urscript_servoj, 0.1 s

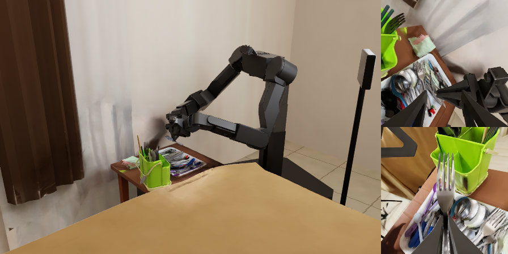R joints -38 20 51 -74 -56 14 37, 516 4 157, 39 74 -55, 75 -60 -27, 6. L joints 28 -12 -15 87 63 8 -64, 534 69 236, 47 -74 -48, -31 -64 70, 46. Camera 1048 1676 868, -33 -88 -34, -94 35 0
servoj([-0.6585, 0.3425, 0.8863, -1.2943, -0.9742, 0.2501, 0.6420]) # right
rq_move(239) # right
servoj([0.4806, -0.2028, -0.2628, 1.5160, 1.1017, 0.1338, -1.1085]) # left
rq_move(137) # left

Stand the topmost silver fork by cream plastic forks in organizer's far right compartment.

servoj([-0.6784, 0.3415, 0.8760, -1.2636, -0.9926, 0.3047, 0.6082]) # right
rq_move(255) # right
servoj([0.4768, -0.2081, -0.2590, 1.5146, 1.0977, 0.1365, -1.1045]) # left
rq_move(134) # left
